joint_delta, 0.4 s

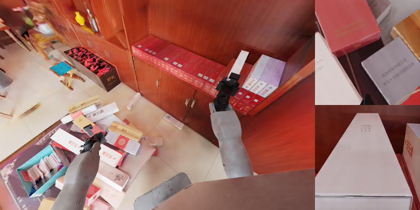R joints 11 -3 -23 114 -4 -14 -39, 454 -581 516, 51 -86 5, -86 -50 4, 40. L joints 8 34 -31 -91 65 34 -41, 593 261 226, 60 7 -80, 12 -99 1, 0. Torso joints -307. Base. Head -26 55. Camera 180 28 998, 51 -25 -82, -44 -90 0

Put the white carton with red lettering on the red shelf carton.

R486504488489493503490460 L500500500500500500500500 B500500500 E500500
